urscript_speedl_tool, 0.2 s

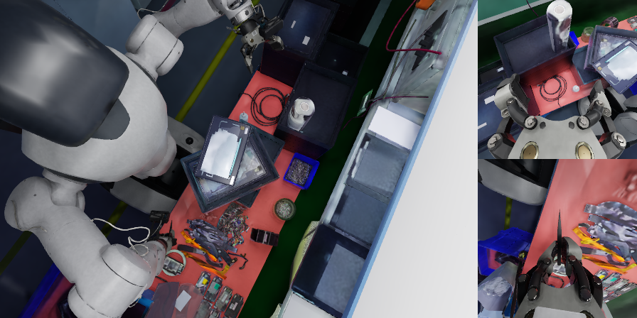R -281 1042 -67, 2 96 26, 100 0 -6, 8. L 96 739 515, 54 56 -63, -77 2 -64, 121. Camera 1098, 0 97 23, 100 0 0

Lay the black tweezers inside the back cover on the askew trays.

speedl(in_tool([-0.004, 0.057, -0.017, -0.11, -0.06, 0.11]), a=5) # right
rq_move(255) # right
speedl(in_tool([0.000, 0.000, 0.000, 0.00, 0.00, 0.00]), a=5) # left
rq_move(0) # left
